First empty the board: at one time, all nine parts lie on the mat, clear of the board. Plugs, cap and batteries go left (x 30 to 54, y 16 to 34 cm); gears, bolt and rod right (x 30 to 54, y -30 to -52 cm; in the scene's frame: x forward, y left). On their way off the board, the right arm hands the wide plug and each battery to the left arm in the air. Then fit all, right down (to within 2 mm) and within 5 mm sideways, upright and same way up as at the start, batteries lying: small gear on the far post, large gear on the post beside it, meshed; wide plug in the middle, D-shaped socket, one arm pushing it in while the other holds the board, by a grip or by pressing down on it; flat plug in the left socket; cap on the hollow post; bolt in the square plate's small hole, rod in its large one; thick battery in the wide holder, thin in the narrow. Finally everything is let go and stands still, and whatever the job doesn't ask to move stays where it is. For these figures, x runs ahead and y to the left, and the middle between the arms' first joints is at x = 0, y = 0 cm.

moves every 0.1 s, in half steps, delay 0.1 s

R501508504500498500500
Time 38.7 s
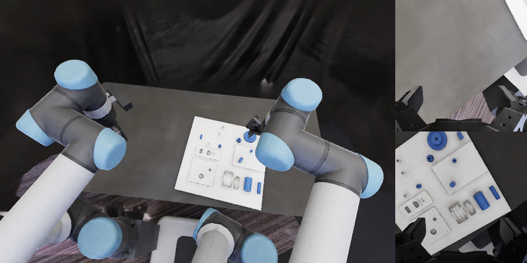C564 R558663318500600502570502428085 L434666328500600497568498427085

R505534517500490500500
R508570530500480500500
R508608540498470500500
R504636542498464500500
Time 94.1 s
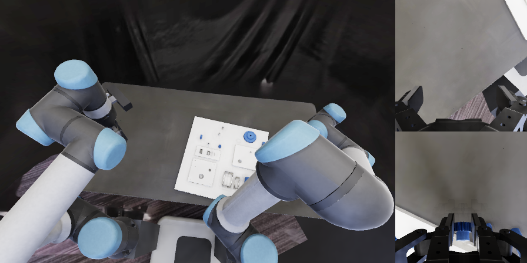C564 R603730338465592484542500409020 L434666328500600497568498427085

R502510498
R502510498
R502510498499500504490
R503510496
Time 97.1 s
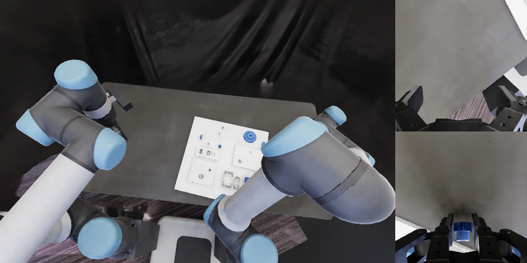C564 R604733337461591483542500409020 L434666328500600497568498427085

R498504500
R498504500
R498504500
R498504500
hold
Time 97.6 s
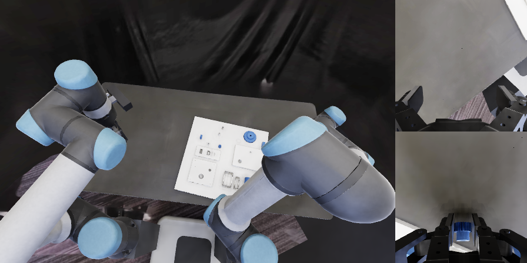C564 R604734337461591483542500409020 L434666328500600497568498427085

hold
hold
R498500500500500500514
R498500500500500500513
R500498500500500500513
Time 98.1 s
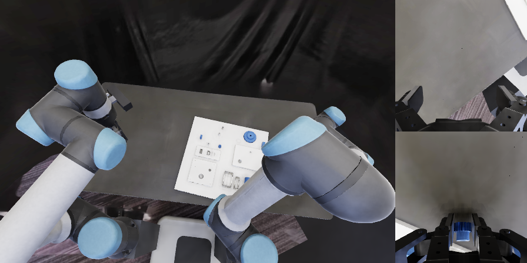C564 R604734337461591483542500409023 L434666328500600497568498427085

R500498500500500500507
R502492502
R506484503
R509476506
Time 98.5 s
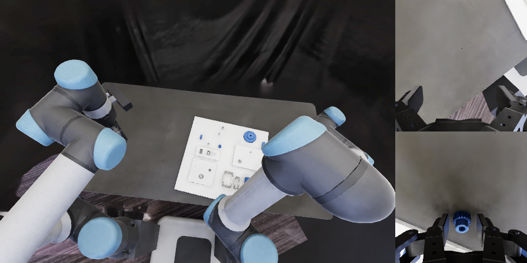C564 R604734337461590482542500409033 L434666328500600497568498427085

R509472506
R513454507
R517436507
R517446507
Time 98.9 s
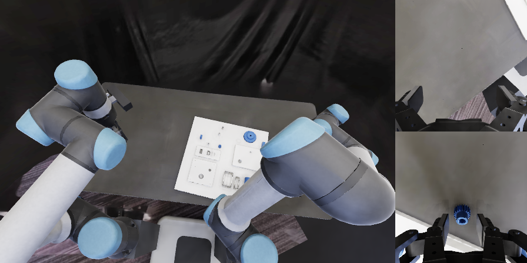C564 R605729338460590482542500409033 L434666328500600497568498427085

R511472506
R506492503
R506492503
R504492503
R504492503
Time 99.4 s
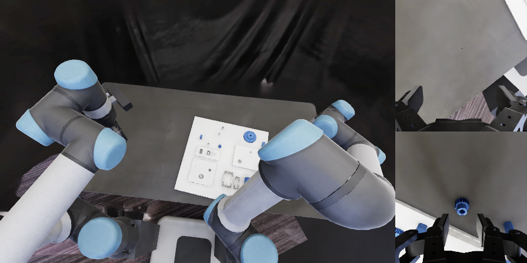C564 R606725338461590482542500409033 L434666328500600497568498427085

R504496503
R504496503
R502496502
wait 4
R493500507503492496500
R470506527510474490500
R437512551520448482500
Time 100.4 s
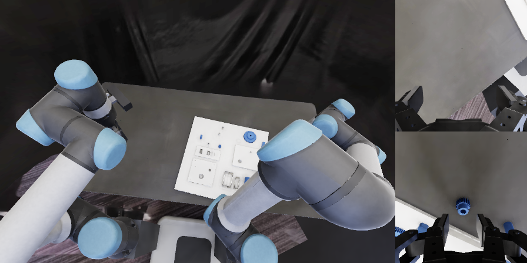C564 R606724339463591482544501410033 L434666328500600497568498427085

R403514569529426475500
R379510576534412472500
R368506572536408472500
R370500562532414474500
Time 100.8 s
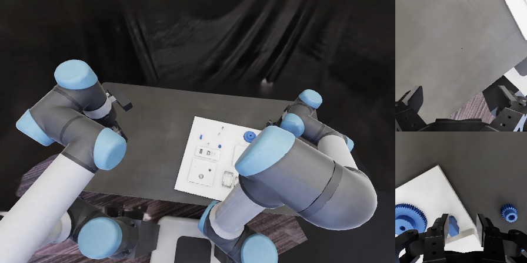C564 R589726351484598488579505439033 L434666328500600497568498427085

R385496545527430479500
R422494525517454485500
R464496509507478493500
R490500500500494498500
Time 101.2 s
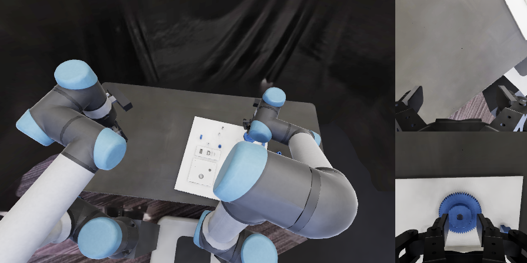C564 R571726359499600500597501475033 L434666328500600497568498427085

hold
hold
hold
hold
R500502498500500500514
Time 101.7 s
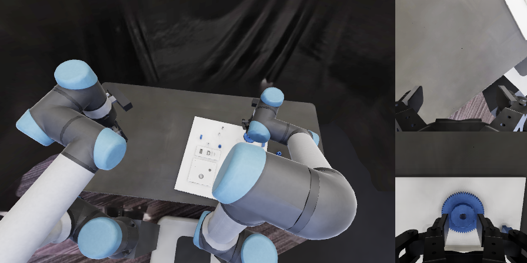C564 R570726359500600500597500477033 L434666328500600497568498427085

R500500498500500500514
R500512498500500500513
R500522498
R500530498
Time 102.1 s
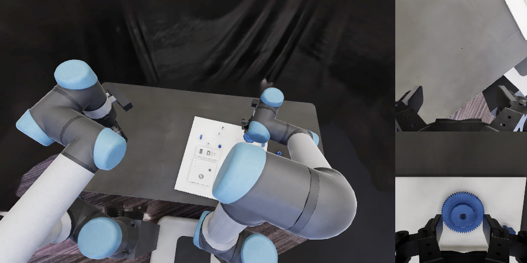C564 R570726359500600500597500477047 L434666328500600497568498427085

R500530498
R500522498
R500516498
R500508498500500500460
